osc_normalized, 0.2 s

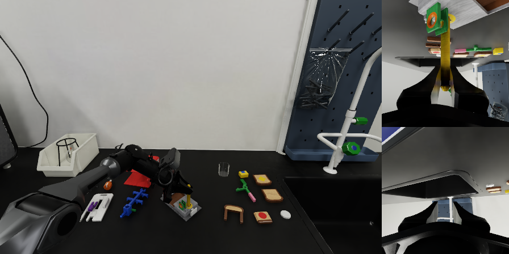R 160 -405 102, 73 -43 -53, 51 86 2, 25. L 482 -9 99, 2 -85 -53, 100 2 1, 12. Camera -1 -16 531, 92 0 -39, 0 -100 0

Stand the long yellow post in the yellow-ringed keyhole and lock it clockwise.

[0.000, 0.000, 0.000, 0.000, 0.000, 0.000, 0.42, 0.002, 0.003, -0.002, 0.000, 0.000, 0.000, 1.00]
